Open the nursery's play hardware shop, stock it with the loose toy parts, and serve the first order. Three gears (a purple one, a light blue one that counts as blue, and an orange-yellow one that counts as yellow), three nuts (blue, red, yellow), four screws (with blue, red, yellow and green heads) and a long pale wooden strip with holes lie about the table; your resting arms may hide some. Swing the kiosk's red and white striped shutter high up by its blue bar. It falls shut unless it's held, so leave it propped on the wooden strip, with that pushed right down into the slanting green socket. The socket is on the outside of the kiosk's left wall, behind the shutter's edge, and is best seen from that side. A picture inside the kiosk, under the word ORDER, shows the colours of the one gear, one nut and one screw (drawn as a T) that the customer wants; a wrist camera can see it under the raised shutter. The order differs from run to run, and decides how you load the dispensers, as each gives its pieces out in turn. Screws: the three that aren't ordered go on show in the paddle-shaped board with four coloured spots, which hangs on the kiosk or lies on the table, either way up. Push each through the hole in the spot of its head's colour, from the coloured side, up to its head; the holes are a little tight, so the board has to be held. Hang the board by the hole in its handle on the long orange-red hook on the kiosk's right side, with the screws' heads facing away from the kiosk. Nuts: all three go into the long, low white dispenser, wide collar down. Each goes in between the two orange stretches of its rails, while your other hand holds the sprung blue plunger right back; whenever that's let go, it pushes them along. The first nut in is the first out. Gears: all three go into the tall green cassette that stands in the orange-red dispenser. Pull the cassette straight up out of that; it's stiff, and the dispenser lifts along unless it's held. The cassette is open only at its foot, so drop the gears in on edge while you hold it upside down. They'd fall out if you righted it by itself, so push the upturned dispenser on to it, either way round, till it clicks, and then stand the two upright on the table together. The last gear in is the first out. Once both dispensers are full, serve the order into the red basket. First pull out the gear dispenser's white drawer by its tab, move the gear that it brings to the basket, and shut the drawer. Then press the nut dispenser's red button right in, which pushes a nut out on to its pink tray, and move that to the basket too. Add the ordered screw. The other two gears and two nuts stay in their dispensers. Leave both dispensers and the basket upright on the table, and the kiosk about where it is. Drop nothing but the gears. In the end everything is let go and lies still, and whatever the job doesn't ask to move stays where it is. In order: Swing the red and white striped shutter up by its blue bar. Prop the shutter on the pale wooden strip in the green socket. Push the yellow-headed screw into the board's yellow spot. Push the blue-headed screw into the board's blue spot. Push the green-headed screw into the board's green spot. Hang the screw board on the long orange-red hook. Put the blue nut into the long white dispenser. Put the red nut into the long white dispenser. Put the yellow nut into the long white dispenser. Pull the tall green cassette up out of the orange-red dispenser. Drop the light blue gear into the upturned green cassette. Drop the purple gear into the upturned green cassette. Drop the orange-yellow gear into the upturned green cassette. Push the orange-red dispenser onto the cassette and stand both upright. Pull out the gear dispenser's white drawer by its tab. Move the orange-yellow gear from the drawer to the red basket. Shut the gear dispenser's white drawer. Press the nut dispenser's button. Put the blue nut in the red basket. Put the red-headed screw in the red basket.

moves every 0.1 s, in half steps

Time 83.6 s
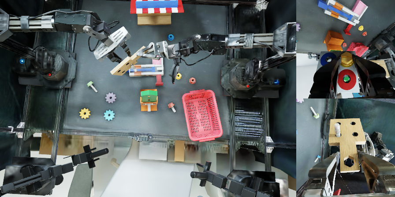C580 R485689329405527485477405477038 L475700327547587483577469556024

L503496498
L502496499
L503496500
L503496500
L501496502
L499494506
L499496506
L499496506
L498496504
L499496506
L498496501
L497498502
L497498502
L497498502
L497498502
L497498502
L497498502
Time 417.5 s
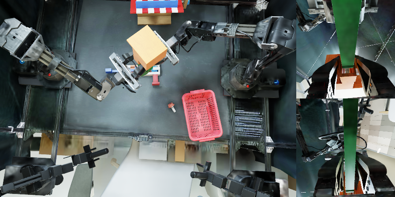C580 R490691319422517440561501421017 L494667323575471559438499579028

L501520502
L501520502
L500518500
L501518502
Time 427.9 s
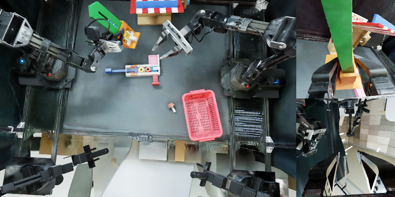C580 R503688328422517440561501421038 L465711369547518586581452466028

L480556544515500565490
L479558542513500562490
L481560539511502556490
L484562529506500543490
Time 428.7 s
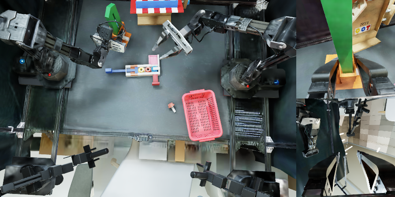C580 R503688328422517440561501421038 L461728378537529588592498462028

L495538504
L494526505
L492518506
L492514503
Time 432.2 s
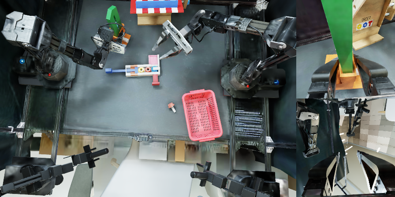C580 R503688328422517440561500421038 L460733378536530588592500462028

L500512500
L500514500
L500518500500502503490
L502518499
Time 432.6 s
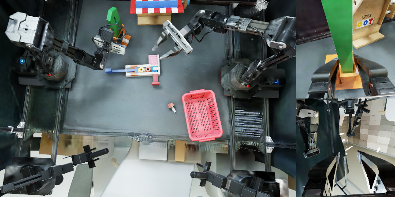C580 R503688328422517440561500421038 L460735378536530588592501462028

L500518500501500504490
L500516503
L501512502
L501510502
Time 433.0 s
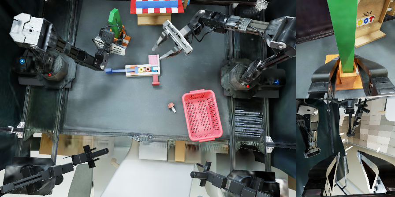C580 R503688328422517440561500421038 L460737378536530588592502462028

L500510500
L500510500
L502508499
L502508499
L503506498
L502506499
L502506499
L503506498
L504506499
L502506499
L503506498
L503506498
L503506498
L502506499
L503506498
L502506499
L502506499
L502506499
L502508499
L502506499
R490494497493506500500 L502506499
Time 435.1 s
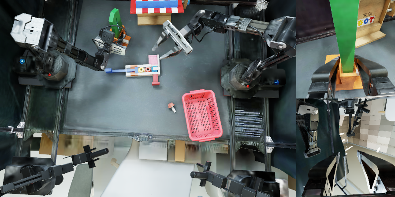C580 R503688328422517440561500421038 L460737378536529589593501462028

R480488492487510499500 L503506498
R460480479469516495500 L502506499
R445472468458522493500 L502506499
R436472463445526488500 L502506499
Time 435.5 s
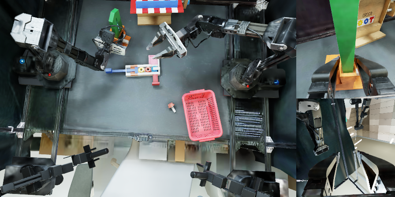C580 R495684327415508448550483415038 L460737378536529589593501462028

R436478463438528486500 L502506499
R445492466433528479500 L502506499
R453502470434526477500 L502506499
R464510484432526475500 L503504500
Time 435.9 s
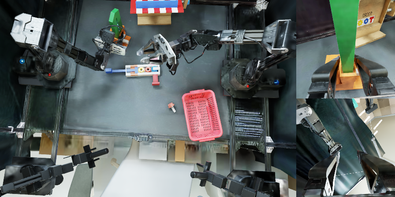C580 R485681322407500462532445423038 L460737378536529589593502462028

R473516500432526475500 L502504499
R484520522432524478500 L502506499
R491520536433524479500 L502506499
R497524544432526481496 L502506499
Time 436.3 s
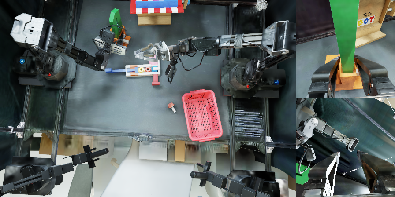C580 R482684328402500478511415449037 L460737378536529589593502462028

R500524547431526483500 L502504499
R504526546431526486500 L502506499
R507528544429524487500 L502506499
R509530543430524489500 L500506500
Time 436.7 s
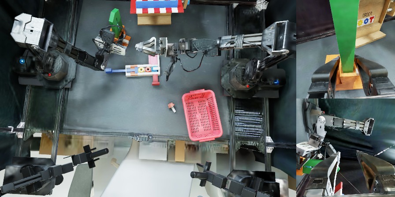C580 R483689338400503495497401489035 L460737378536529589593502462028

R512530543431526491500 L500506500
R516534543430528492500 L502506499
R518538541431528493500 L500506500
R520538538432528495500 L500506500
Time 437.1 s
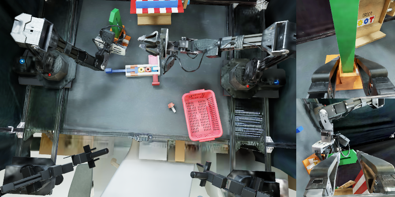C580 R485697346401510510494406532035 L460737378536529589593502462028

R521538536430528496500 L500506500
R512542533432528498500 L502506499
R503546538432528498500 L502506499
R477564544432528498500 L502504499
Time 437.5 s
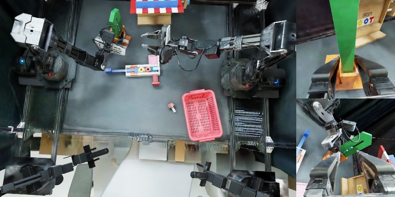C580 R487706353404519521501428570035 L460737379536529589593502462028

R455570550432530498500 L499506498
R438582557433530499500 L499506498
R431594558433530499500 L502504499
R433602561436532500500 L502506499
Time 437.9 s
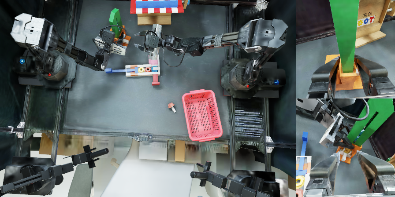C580 R478724362410533529516464592035 L460737379536529589593502462028

R437606560438534500500 L502506499
R447602553447532502500 L502506499
R456594544454528501500 L499506498
R465570530471518501500 L500506500
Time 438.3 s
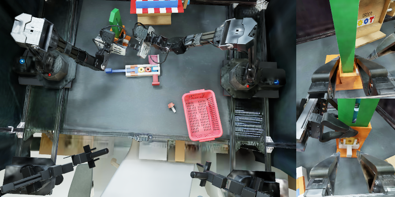C580 R471743370416544533533493594035 L460737379536529589593502462028

R472550523484510502500 L500504500
R478522514494504502500 L499506498
R481506509 L499506498
R485492503 L502504499
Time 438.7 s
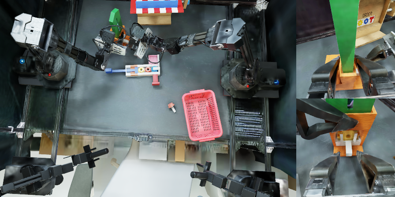C580 R469752372419548533538500593035 L460737379536529589593502462028

R489484505 L502506499
R490480503502498506500 L502504499
R491480504502500506500 L502506499
R492482503 L502506499
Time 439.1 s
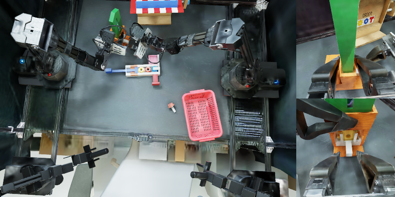C580 R468752372418547533538501593035 L460737379536529589593502462028

R491478504504498505500 L502506499
R491480501 L500504500
R493482500 L500504500
R492480503 L500506500
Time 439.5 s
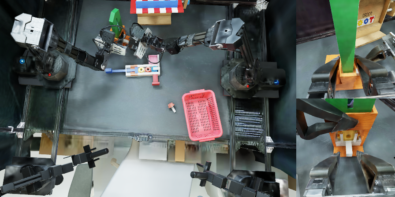C580 R468752372418547533537500593035 L460737379536529589593502462028

R492482503 L499506498
R492482503 L500504500
R492480503 L499506498
R494480505 L500504500
R494484502 L500504500
R495486504 L500506500
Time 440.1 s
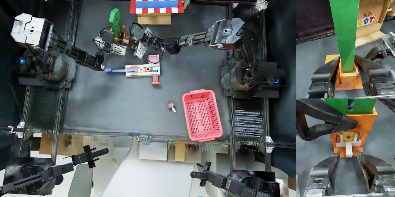C580 R468752373418547533537500593035 L460737379536529589593502462028

R495486504 L499506498
R496486501 L499506498
R496488501 L499506498
R496488501 L499506498
R497488502 L502506499
R497488500 L502506499
R497488502 L500504497
R497488500 L502506499
R496488501 L502506499
R497488500 L502504499
R496488501 L499506498
R497488500 L502506499
R497488502 L500504500
R497488500 L502504499
R497488500 L500506500
R497488500 L502504499
R496488501 L499506498
R497488502 L499506498
R497488500 L500504500
R496488501 L502504499
R497488500 L502504499
R497488502 L500506497
R497490500 L502504499
R498490501 L502506499
R497488500 L502506499
R498490501 L502504499
R497490500 L499506498
R498490501 L500506500
R496488501 L502504499
R494490502 L500504497
R492494503 L499504498
R487504507 L502506499
R484514509 L502504499
R487520507 L502504499
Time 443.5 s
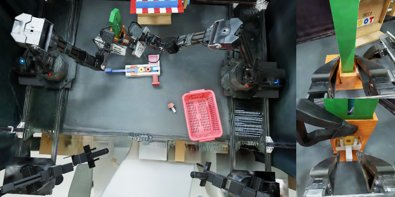C580 R466752374417545533537500593035 L460737379536529589593502462028

R493520507 L502504499
R495512504 L502506499
R497508500 L499504498
R498504501 L499504498
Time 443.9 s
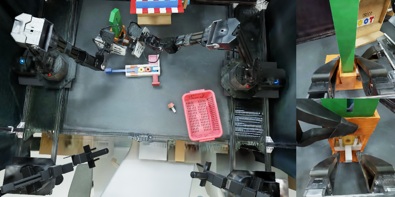C580 R465753374417545533537500593035 L460737379536529589593502462028

R500506500 L502506499
R500506500 L502506499
R500506500 L499506498
R500510500 L499506498
R502514499 L500504500
R502512499500500500473 L502504499
R502506499500500500473 L499506498
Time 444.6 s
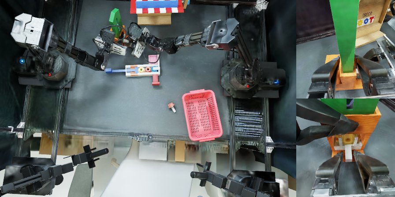C580 R465754374417545533537500593018 L460737379536529589593502462028

R502506499500500500485 L499504498
R502506499500500500494 L502504499
R502504499500500500494 L500504497
R502506499500500500494 L499504498
R502504499 L500506497
R502506499 L499506498
R502504499 L499504498
R502506499 L499506498
R506504498 L500504500
R509506496 L500504500
R515504494 L497506500
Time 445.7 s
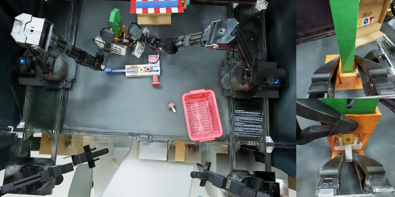C580 R465754374417544533537500593014 L460737379536529589592502462028

R523504491 L494506499
R532506487 L494504499
R535504484 L493506500
R537504486 L491506501
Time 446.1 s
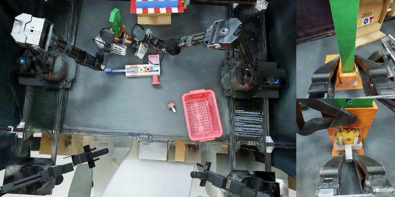C580 R468754373416544533537500593014 L460737379536529589592502462028

R538506485 L490504503
R538506485 L490504503
R538508485 L487504502
R534506485 L488504501
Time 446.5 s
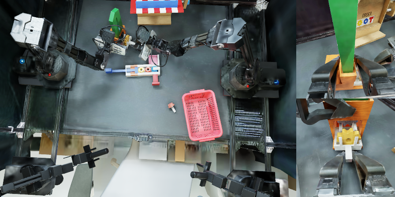C580 R474754371416544533537500593014 L460737379536529588592501461028

R534506485 L487504502
R528506487 L488504501
R523504491 L490504503
R518504494 L485504503
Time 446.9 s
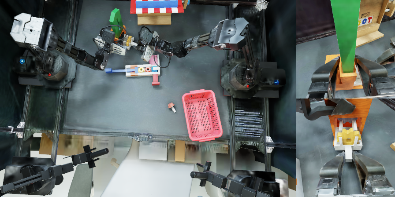C580 R476754370416543533537500593014 L461737378538529588592500460028

R515506494 L484504505
R514504495 L487506502
R513504498 L490506503
R509504499 L493504500
R503506500 L494506499
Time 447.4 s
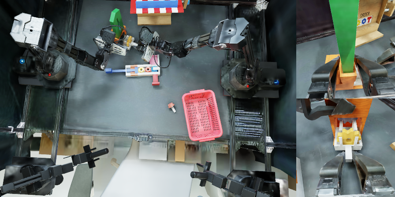C580 R477754369416543533537500593014 L461737378538530588592501460028

R500508503 L493504500
R494506505 L491504501
R495506504500500497518 L491506501
R497504502499500498518 L493506500
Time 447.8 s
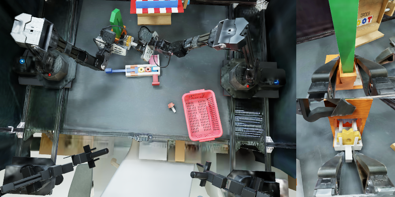C580 R476754370417544533537500593023 L461737378537530588592501461028

R500506500499500498512 L491506501
R501506502 L493504500
R502508499 L493504500
R502508499 L493506500
R502506499 L493506500
R502508499 L493506500
R502508499 L493506500
R502506499 L493506500
R502508499 L493504500
R502508499 L494502502
R502506499 L494504502
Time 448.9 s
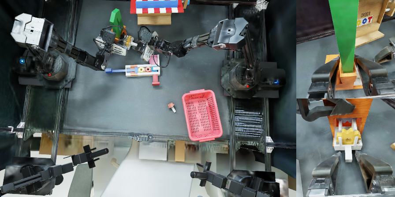C580 R476754370417545533537500593030 L461737378537530588592501461028

R504496499 L494504502
R508490497 L494504502
R514474495 L493504500
R521460492 L494504502
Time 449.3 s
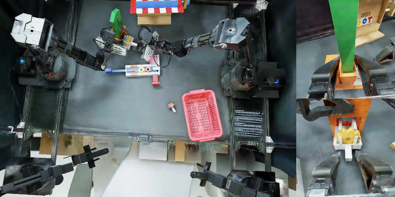C580 R477753370417545533537501593030 L461737378537530588592501461028

R521462492 L496504501
R517470493 L496504501
R513482493 L496504501
R509490496 L494504502
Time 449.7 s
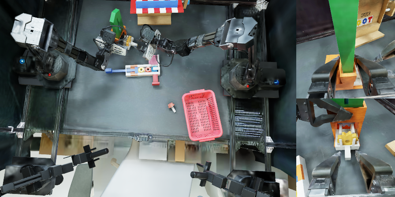C580 R479749369417545533537501593030 L461737378537530588592501461028

R506494495 L496504501
R505492496 L494504502
R505494496 L496504501
R505494496 L494504502
R505494496 L496502501
R505494496 L496502501
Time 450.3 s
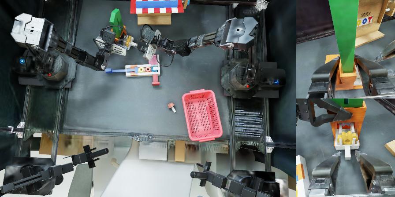C580 R479749369417545533537501593030 L461737378537530588592501461028

R503496498 L496504501
R503496498 L496504501
R503498498 L496504501
R503496498 L496504501
R503496498 L496504501
R503498498 L496504501
R500496497 L496502501
L496504501
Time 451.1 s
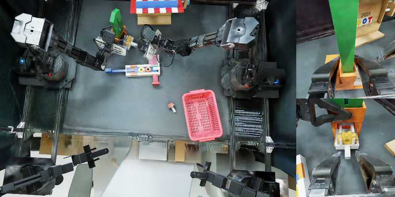C580 R479748369417545533537501593030 L461737378537530588592501461028

L496502501
L496504501
L494504502
L496504501500500503519
L494504502500500503519
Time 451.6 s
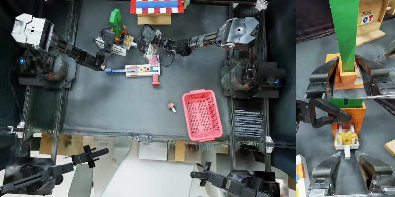C580 R480748369417545533537500593030 L460738378536531588592502462038

L497500500500500500513
L501494502
L503492500
L503492500
L503492500
L504492499
L506492501
L503492500
L506492501
R500490490501500502505 L506492501
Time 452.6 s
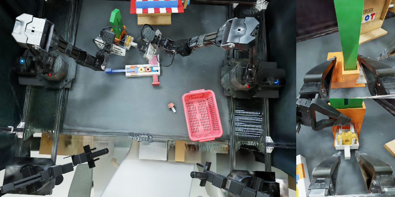C580 R480748369417545533537500593031 L459739378535532588593503462045

R498478480502500503505 L506492501
R487460468502500506515 L501488492
R477448462501500509513 L497486482
R459448488503500510517 L490478463
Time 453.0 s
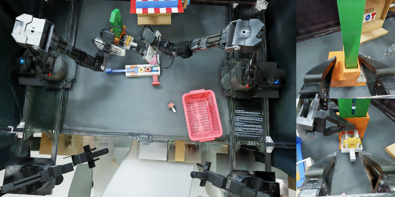C580 R478742364416542534537500593048 L458739377534532589593503463045

R443450514503500510511 L486470443
R440472543503502508508 L482468434
R449500562 L479468434
R469522557 L481474450
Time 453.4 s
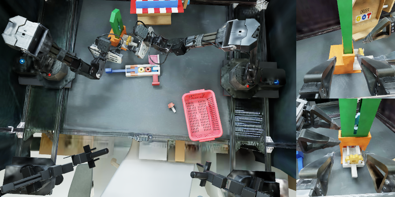C580 R469737369414538534537500593058 L455735366535531588593503462045

R485528541 L487478462
R492524520 L493484480
R493516510500500500500 L499488491
R493508510 L502490496
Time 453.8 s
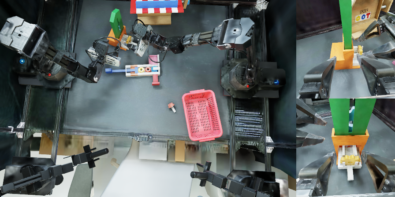C580 R468741372414539534537499593058 L453734363534531589593503463045

R494504512 L503490498
R495506511 L503490498
R495504511 L505492496
R497504512 L503490498
R497502512 L505490496
R495502511 L505490496
R497502512 L503490498
R497504510 L503492498
R497504512 L505492496
R497504510 L505490496
R497504512 L505490496
R495502511 L505490496
R495502511 L505490496
R497502512 L505490496
R497502512 L503490498
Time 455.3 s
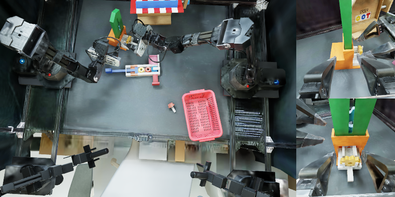C580 R468741372414539534537499593058 L453734363534531589593504463045

R497504507 L503490498
R497502507 L505494496
R499504506 L505494496
R496504505 L505494496
R499504506 L505494496
R499504506 L505494496
R496502505 L503494498
R497502507 L505494496
R497502507 L502496496
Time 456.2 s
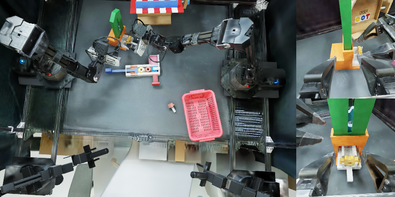C580 R468741372414539534537499593058 L454733363535531589593503462045

R497502507 L503496498
R497502507 L503496498
R497502507 L502496499
R497506507 L502496499
R499510506 L502496499
R498516504 L500496497
R498520504
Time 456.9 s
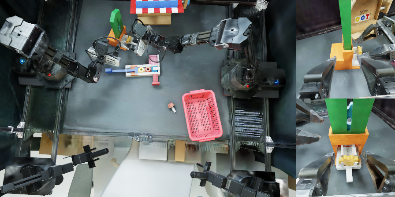C580 R468743373415539535537500593058 L454733363535531588593503462045

R496526505 L502496499
R497528507 L503496498
R497528502 L502496499
R500524503 L502498499
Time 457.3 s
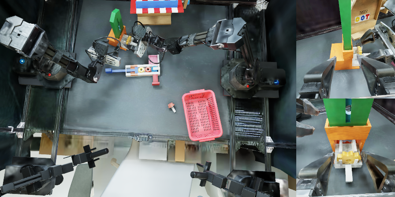C580 R467748374415539535538500593058 L454733363535531588593503462045

R498516501 L502496499
R500514503
R500508503 L502496499
L502498499
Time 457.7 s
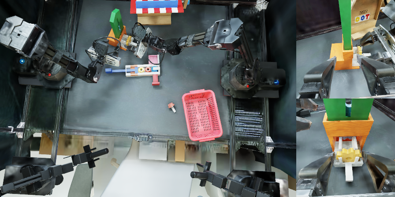C580 R467750374415539535537500593058 L454733363535531588593503462045

L502498499
L502496499
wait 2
R500498497 L503498498
R502498496
R501498494
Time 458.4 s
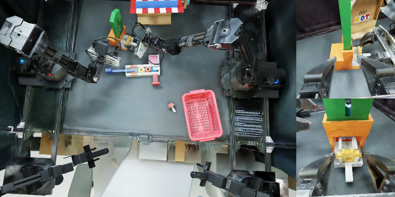C580 R467750374415539535538500593058 L454733363535531588593503462045

R502498496
R502498496
R502498496
R501498494
R502498496
R501498494
R502498496
R502498496
R502498496
R502498496
R502498496
R500498497
R502500496
R501498494
R499498496
R500500497
R499498496
R499500496502500499481
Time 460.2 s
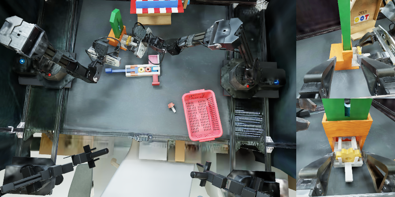C580 R467750374415538535538500592055 L454733363536530588592503462045

R499498496502500499481
R499500496500500500489
R499498496500498500489
R499500496500498500489
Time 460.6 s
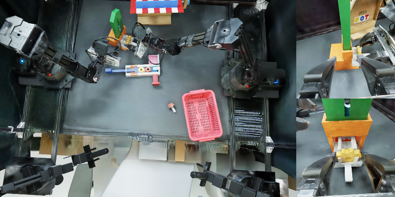C580 R467750374415538536538499592051 L454733363536530588592503462045

R499500496
R499500496
hold
R500498497
R500492497
R500488497
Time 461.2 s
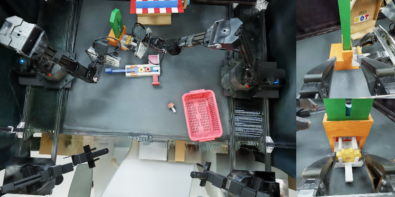C580 R467750374415538535538499593051 L454733363536530588592503462045

R500476497
R500464497
R500450497
R500446497
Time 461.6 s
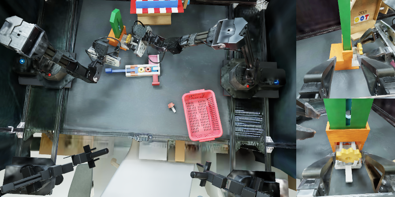C580 R467745374415539535538499593051 L454733363536530588592503462045

R499448498
R500452497
R500464497
R499470498
